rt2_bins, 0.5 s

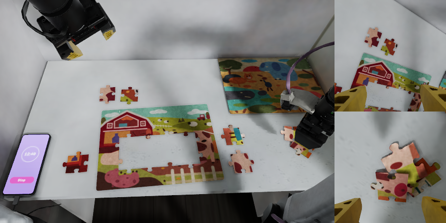R 233 -385 59, -1 0 -100, 72 -69 -1, 61. L 350 121 252, 39 -13 -91, 42 -86 30, 56. Camera -37 -8 571, 56 -4 -83, -5 -100 2

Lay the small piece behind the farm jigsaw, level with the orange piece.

0 129 129 120 113 111 123 103 128 128 128 128 128 128 104
